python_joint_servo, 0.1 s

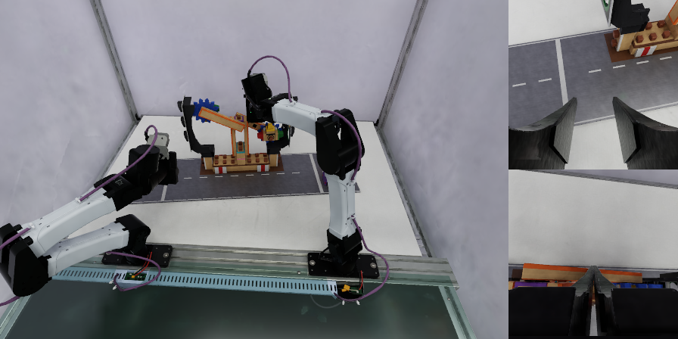R joints 38 107 93 -17 26 15, 455 -27 217, 87 14 -47, 15 -99 -1, 0. L joints -35 26 21 -18 -29 -11, 230 239 151, 94 -6 -34, -7 -100 0, 43. Camera -459 -83 819, 72 5 -69, 6 -100 -1
right.servo_j([0.671, 1.865, 1.625, -0.300, 0.455, 0.270])
right.gripper.move(0.000)
left.servo_j([-0.615, 0.454, 0.371, -0.316, -0.513, -0.199])
left.gripper.move(0.043)

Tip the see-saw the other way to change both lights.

right.servo_j([0.669, 1.831, 1.577, -0.264, 0.436, 0.263])
left.gripper.move(0.042)
